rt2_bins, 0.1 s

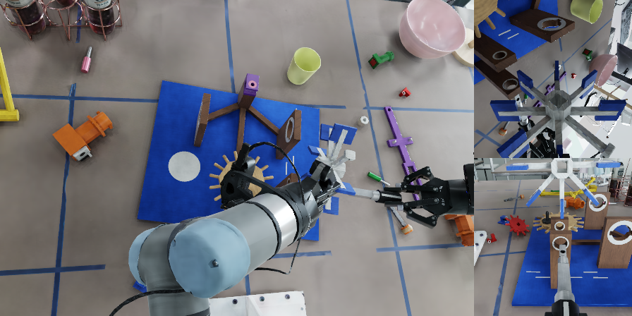R 308 -316 132, 15 85 -50, 99 -17 0, 29. L 291 -88 301, 37 -78 -50, 67 -16 73, 7. Camera 152 199 850, 32 -22 -92, -8 -98 20

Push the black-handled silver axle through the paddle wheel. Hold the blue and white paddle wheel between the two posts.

0 128 128 128 128 128 128 255 128 128 128 128 128 128 255
